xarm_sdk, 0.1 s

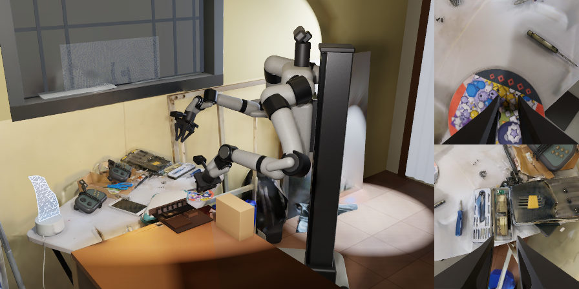R 507 -154 135, 30 50 -82, 86 -51 0, 29. L 367 112 15, 40 -43 -81, -77 -64 -5, 23. Camera 71 1853 856, 12 -93 -34, -99 -13 0
right.set_servo_cartesian([507.0, -154.2, 135.2, 179.7, -35.3, 59.6])
right.set_gripper_position(276)
left.set_servo_cartesian([366.9, 112.3, 15.2, -176.5, -35.7, -52.5])
left.set_gripper_position(216)

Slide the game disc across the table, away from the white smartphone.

right.set_servo_cartesian([507.0, -154.2, 135.2, 179.7, -35.4, 59.6])
right.set_gripper_position(284)
left.set_servo_cartesian([363.5, 115.1, 18.3, -178.9, -33.4, -51.0])
left.set_gripper_position(222)
